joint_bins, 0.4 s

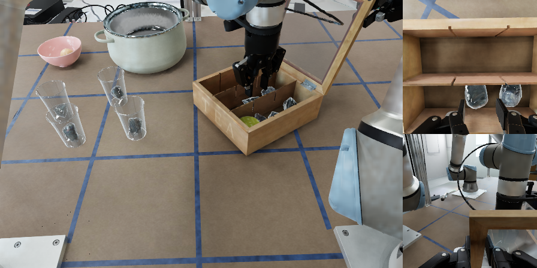R joints 58 -59 80 -40 -65 -172, 463 -367 239, -50 82 -29, 86 52 0, 24. L joints -128 -125 -85 -59 90 -69, 455 -157 72, -1 -1 -100, 51 -86 1, 47. Camera -146 -13 534, 70 0 -71, -3 -100 -3

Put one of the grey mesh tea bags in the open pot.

128 128 128 128 128 128 0 128 124 123 136 128 128 148
